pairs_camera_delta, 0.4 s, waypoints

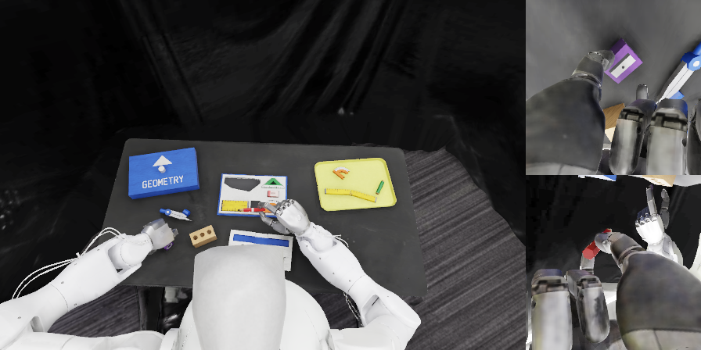R -10 118 1061, -86 -22 46, 3 88 48, 12, tips -40 -86 194, -40 -103 194, -22 -77 99, -3 -78 93, 16 -85 82. L -357 225 1105, -32 17 93, 63 -70 34, 48, tips -53 65 200, -54 123 199, -28 75 100, -8 77 94, 9 86 86. Camera 1154, 0 -43 -90

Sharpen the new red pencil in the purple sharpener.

R: position x=+0 y=+0 z=+0 rotation rx=+0.0 ry=+0.0 rz=+0.1 grip=-11 thumb thumb_x=+0 thumb_y=+0 thumb_z=+0 index index_x=+0 index_y=+0 index_z=+0 middle middle_x=+0 middle_y=+0 middle_z=+0 | L: position x=-2 y=+7 z=+7 rotation rx=-0.1 ry=+0.1 rz=+0.1 grip=-1 thumb thumb_x=+0 thumb_y=+0 thumb_z=+0 index index_x=+0 index_y=+0 index_z=+0 ring ring_x=+0 ring_y=+0 ring_z=+0 little little_x=+0 little_y=+0 little_z=+0
